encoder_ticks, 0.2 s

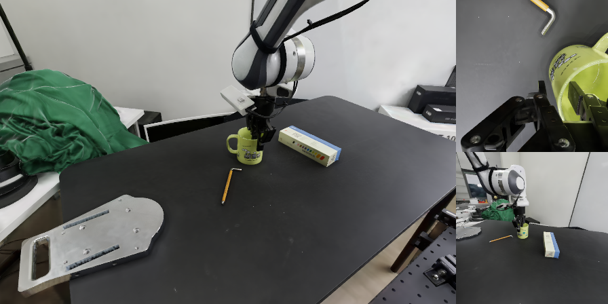R joints 1 33 -5 -113 3 146 93, 608 -43 76, 0 0 -100, 99 -15 0, 31. Camera 127 380 471, 69 -46 -56, -54 -84 2
2054,2418,1996,758,2086,3707,3101,31

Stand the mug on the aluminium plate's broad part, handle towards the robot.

2055,2414,1995,755,2086,3706,3102,0
